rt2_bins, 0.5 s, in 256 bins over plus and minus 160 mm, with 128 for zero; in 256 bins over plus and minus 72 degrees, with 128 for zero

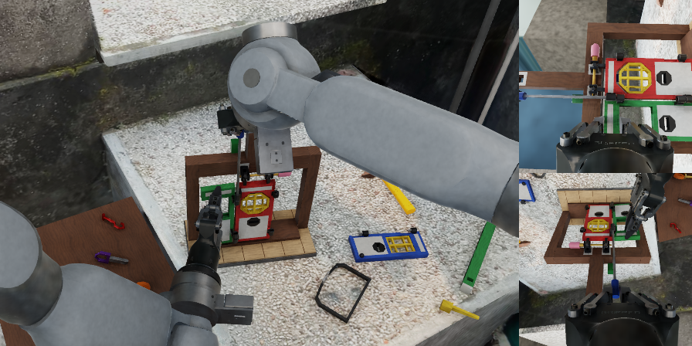R 666 -51 319, 65 8 -76, -12 99 -1, 12. L 669 -18 167, 98 -18 -1, -1 0 -100, 23. Camera 2 3 869, 71 -10 -69, -7 -100 7

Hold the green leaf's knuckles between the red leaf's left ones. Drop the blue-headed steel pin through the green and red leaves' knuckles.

0 128 128 121 128 128 128 255 128 128 128 128 128 128 255
